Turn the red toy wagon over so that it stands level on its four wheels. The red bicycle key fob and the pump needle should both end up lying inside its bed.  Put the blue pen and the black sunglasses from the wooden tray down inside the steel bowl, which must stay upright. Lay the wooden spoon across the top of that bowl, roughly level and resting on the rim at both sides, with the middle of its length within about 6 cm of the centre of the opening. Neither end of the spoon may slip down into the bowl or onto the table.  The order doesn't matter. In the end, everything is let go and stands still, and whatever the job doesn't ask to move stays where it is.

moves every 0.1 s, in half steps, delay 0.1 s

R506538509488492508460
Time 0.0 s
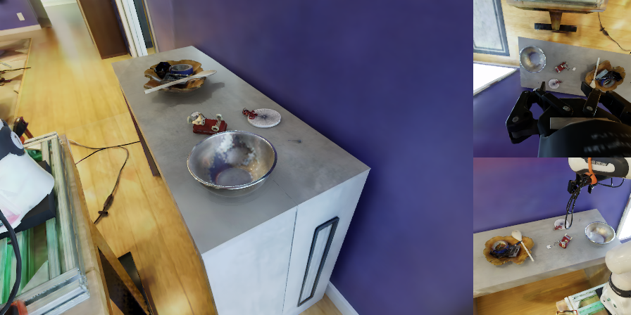C541 R463505391508600502440503580087e363429316

R514576519475482513460
R521610527463474519460
R532626535458470524465
R541626541456468526475
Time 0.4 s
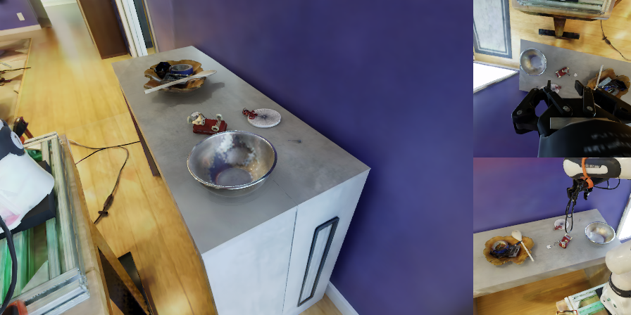C541 R462515392502600492434508575057e370427322

R546624544456468526486
R548620545456468526500
R544618544456468528500
R542616543456468528500
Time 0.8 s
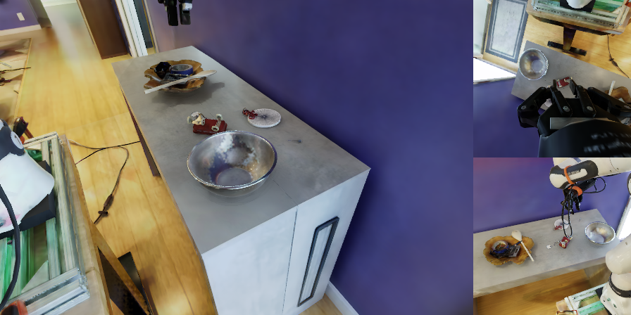C541 R466537398494595468421515560038e393427339

R542614543456468528500
R542614543456468528500
R544616544454470527500
R544616544454470527500
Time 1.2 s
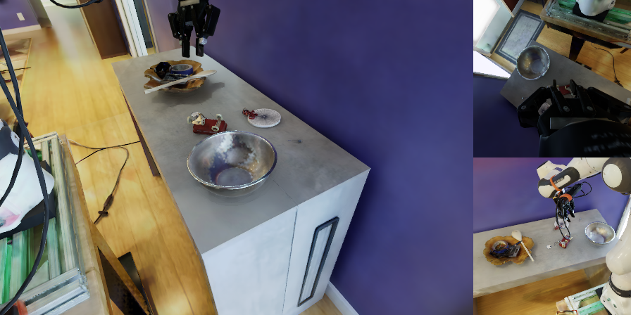C541 R469553402490586451412516545038e411434354

R546618546454470525500
R545620548454470525500
R547620549454470525500
R546612546456472524500
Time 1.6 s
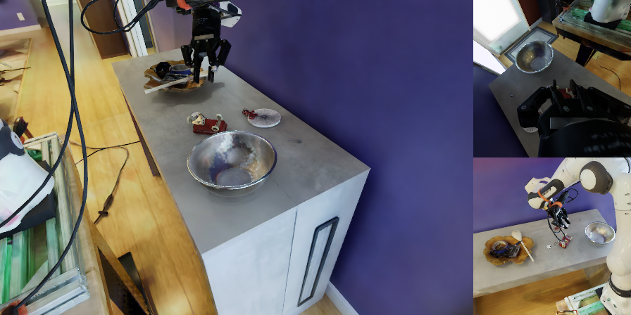C541 R472572406490572432405512527038e426451372

R546606544459474522500
R543586538466480517500
R538566532470484514500
R532534525480492510500
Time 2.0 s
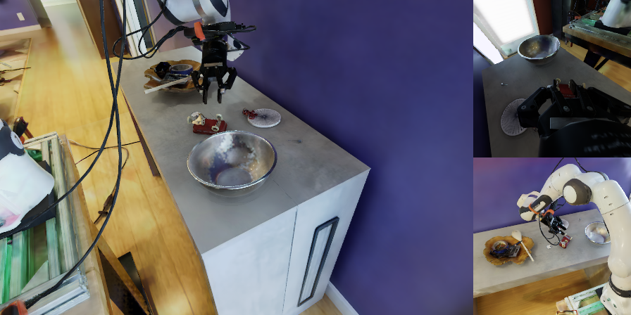C541 R476589410493557418401506513038e433473386

R527508520489496506500
R523492515493498503500
R522482511
R519480506
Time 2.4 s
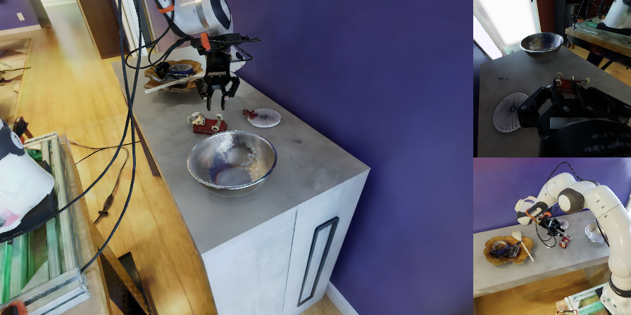C541 R477593413493553415401504510038e434484390

R516484503
R510490502
R506498501
hold
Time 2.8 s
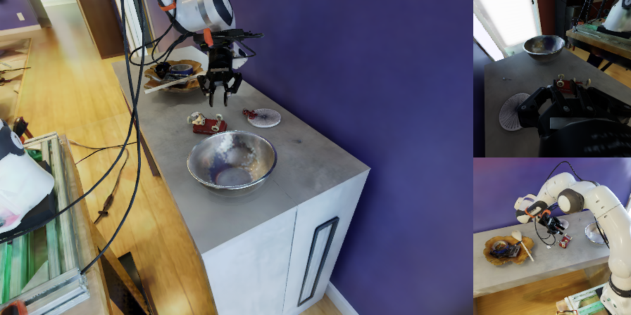C541 R479591413493552415401504510038e434484390

hold
hold
hold
hold
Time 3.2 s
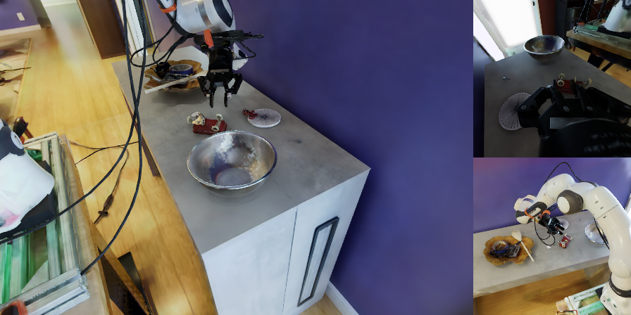C541 R479592413494551414400504509038e434485391

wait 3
R498508489504502499500
R498516481
R499520477506502499500
R497526475506502499500
R497526475507502497500
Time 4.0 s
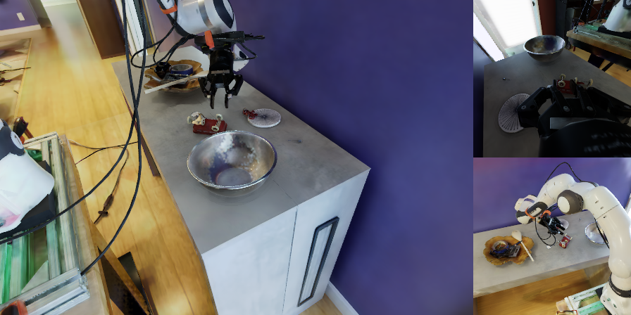C541 R480593412493551414401503510038e434485391

R495524476507502497500
R493518482507502497500
R493518484507502497500
R493516484507500495500
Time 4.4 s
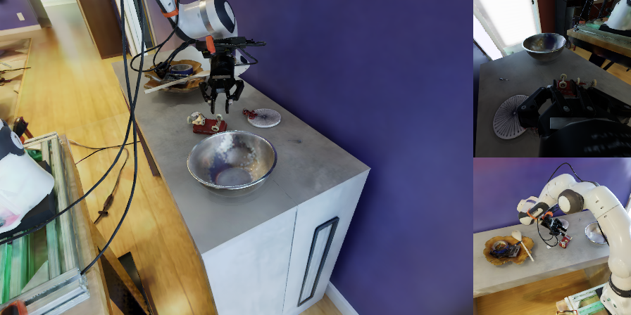C541 R480595409493551414401503510038e435485390

R493518482507500495500
R493516482505502495500
R493510484505502495500
R494506489505502495500
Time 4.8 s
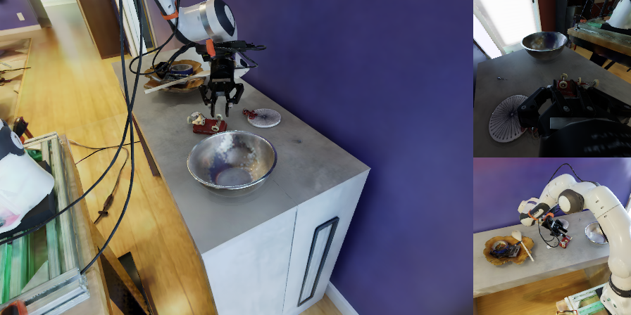C541 R480597408493551414400502510038e435485390

R495506493507502495500
R495506493507502495500
R495504493507502495500
R492502490505502495500
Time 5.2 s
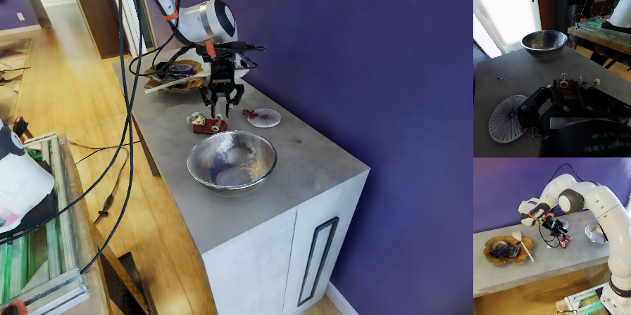C541 R480598408493553415401503510038e435484389

R490498490
R489498492
R491500496
R494502499
